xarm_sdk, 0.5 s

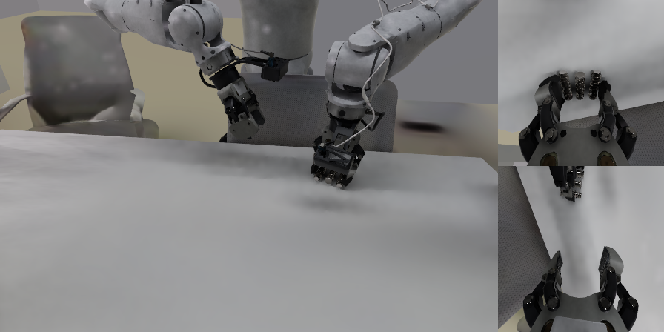R 370 -30 105, 16 54 -83, 96 -28 0, 72. L 396 150 11, 5 -3 -100, -41 -91 1, 66. Camera 992 -5 417, -83 -5 -55, -8 100 2
right.set_servo_cartesian([370.4, -30.3, 104.8, 179.7, -34.1, 73.8])
right.set_gripper_position(506)
left.set_servo_cartesian([396.1, 149.7, 11.3, 179.6, -3.3, -24.1])
left.set_gripper_position(465)

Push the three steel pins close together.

right.set_servo_cartesian([370.5, -30.3, 104.9, 179.7, -34.1, 73.8])
right.set_gripper_position(513)
left.set_servo_cartesian([393.9, 151.4, 12.8, 179.8, -3.2, -23.9])
left.set_gripper_position(317)
